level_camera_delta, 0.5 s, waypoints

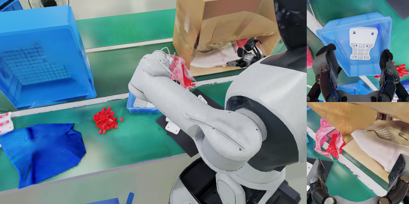R 420 761 860, -77 24 59, 61 1 79, 120. L 5 890 692, -4 100 2, -21 1 -98, 77. Camera 976, 0 81 59, 100 0 0

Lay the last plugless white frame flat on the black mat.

L459500501500512500500
